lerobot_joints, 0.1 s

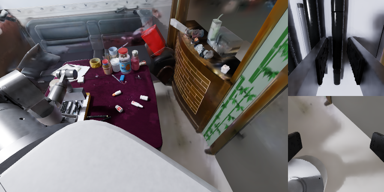R joints 90 -81 -85 -108 10 83 -1, 361 -370 52, 43 1 -90, -2 -100 -1, 94. L joints -94 -64 58 -79 -20 96 -5, 290 815 24, 0 0 -100, 63 -78 0, 24. Torso joints 343. Base. Head 34 49. Camera 50 36 870, 54 38 -75, 57 -82 -1
{"right_j1.pos": 89.8, "right_j2.pos": -81.2, "right_j3.pos": -85.2, "right_j4.pos": -107.9, "right_j5.pos": 10.4, "right_j6.pos": 82.7, "right_j7.pos": -0.6, "right_grip.pos": 100, "left_j1.pos": -93.5, "left_j2.pos": -64.1, "left_j3.pos": 57.5, "left_j4.pos": -78.6, "left_j5.pos": -19.7, "left_j6.pos": 95.8, "left_j7.pos": -4.9, "left_grip.pos": 25, "t1.pos": 343.0, "forward.pos": 0.0, "left.pos": 0.0, "turn_left.pos": 0.0, "pan.pos": 34.4, "tilt.pos": 48.6}

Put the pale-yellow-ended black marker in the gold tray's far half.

{"right_j1.pos": 89.8, "right_j2.pos": -81.2, "right_j3.pos": -85.2, "right_j4.pos": -107.9, "right_j5.pos": 10.4, "right_j6.pos": 82.7, "right_j7.pos": -0.6, "right_grip.pos": 100, "left_j1.pos": -93.5, "left_j2.pos": -63.7, "left_j3.pos": 57.2, "left_j4.pos": -80.3, "left_j5.pos": -19.7, "left_j6.pos": 97.8, "left_j7.pos": -5.0, "left_grip.pos": 30, "t1.pos": 343.0, "forward.pos": 0.0, "left.pos": 0.0, "turn_left.pos": 0.0, "pan.pos": 34.4, "tilt.pos": 48.6}
